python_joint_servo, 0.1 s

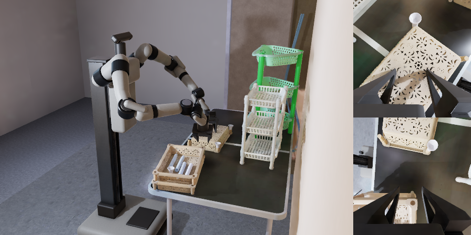R joints -33 34 -38 -101 -20 28 -81, 491 -75 119, -6 37 -93, 99 14 -1, 50. L joints -43 58 -65 -96 43 20 -19, 460 184 64, 36 -47 -81, -80 -60 -1, 71. Camera 918 -1653 842, -32 88 -34, 94 34 0
right.servo_j([-0.572, 0.602, -0.659, -1.763, -0.350, 0.494, -1.407])
right.gripper.move(0.050)
left.servo_j([-0.748, 1.021, -1.142, -1.679, 0.744, 0.344, -0.338])
left.gripper.move(0.071)

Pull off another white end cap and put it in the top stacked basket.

right.servo_j([-0.602, 0.466, -0.681, -1.650, -0.410, 0.505, -1.404])
right.gripper.move(0.052)
left.servo_j([-0.747, 1.021, -1.146, -1.672, 0.745, 0.358, -0.339])
